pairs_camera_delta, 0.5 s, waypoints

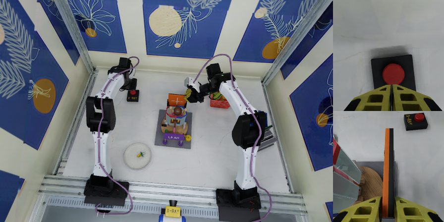R 98 -70 950, -80 27 54, 10 -83 55, 11. L -212 -140 1086, 3 12 99, 99 12 -5, 0. Camera 946, 2 -52 -85

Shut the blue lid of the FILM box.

R: position x=+9 y=-3 z=-4 rotation rx=+0.6 ry=+0.4 rz=+0.9 grip=+12 | L: position x=+0 y=+0 z=+0 rotation rx=+0.1 ry=+0.1 rz=+0.0
